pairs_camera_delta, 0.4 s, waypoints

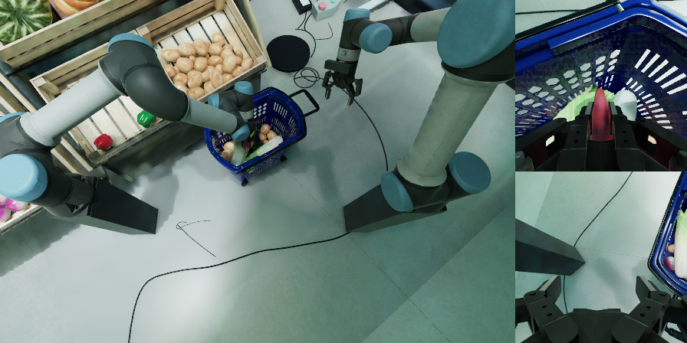R 313 -276 1006, -1 77 64, -76 -42 50, 85. L -56 -133 1265, 0 76 65, -100 5 -5, 17. Camera 1475, 0 -33 -94

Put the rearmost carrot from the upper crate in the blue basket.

R: position x=+0 y=+0 z=+0 rotation rx=+0.0 ry=+0.1 rz=+0.0 grip=+1 | L: position x=-65 y=+45 z=+74 rotation rx=-3.0 ry=+0.5 rz=+2.9 grip=-17
